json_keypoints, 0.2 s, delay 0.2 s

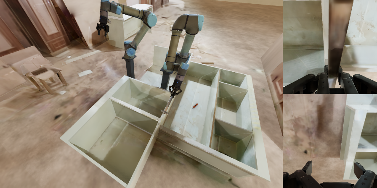R 371 -363 881, 48 1 -87, 1 100 2, 87. L 475 513 513, 51 0 -86, 0 100 0, 21. Camera 1253 590 1354, -58 -32 -75, -48 88 0
{"right": {"points": [312.8, -364.8, 985.6, 370.4, -416.7, 879.5, 371.4, -309.9, 881.6]}, "left": {"points": [414.0, 513.2, 616.2, 475.5, 533.8, 513.2, 475.5, 493.1, 513.1]}}

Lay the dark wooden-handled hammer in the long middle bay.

{"right": {"points": [312.8, -364.9, 985.6, 370.4, -417.1, 879.6, 371.4, -309.5, 881.7]}, "left": {"points": [371.2, 629.2, 563.5, 436.7, 639.4, 463.0, 436.7, 619.2, 462.9]}}
